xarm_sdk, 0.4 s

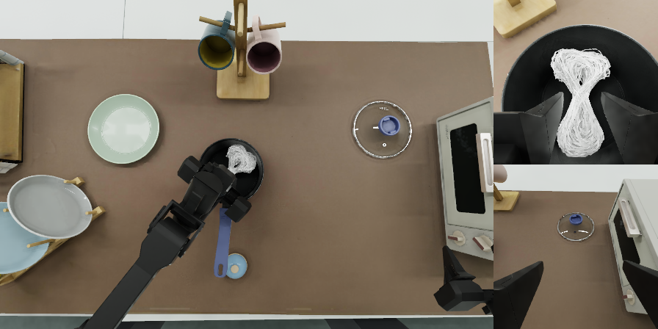R 359 -411 268, 76 1 -65, 2 -100 0, 86. L 513 47 80, 53 -37 -77, -63 -77 -6, 41. Camera 465 -2 749, 11 0 -99, 0 -100 0
right.set_servo_cartesian([359.0, -410.9, 267.8, 179.9, -49.7, 1.1])
right.set_gripper_position(847)
left.set_servo_cartesian([512.7, 47.0, 79.7, -175.7, -39.9, -42.0])
left.set_gripper_position(409)

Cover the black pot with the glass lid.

right.set_servo_cartesian([440.5, -401.1, 206.5, 179.9, -54.9, 0.2])
right.set_gripper_position(850)
left.set_servo_cartesian([463.4, 95.7, 148.2, -177.6, -39.8, -37.8])
left.set_gripper_position(412)
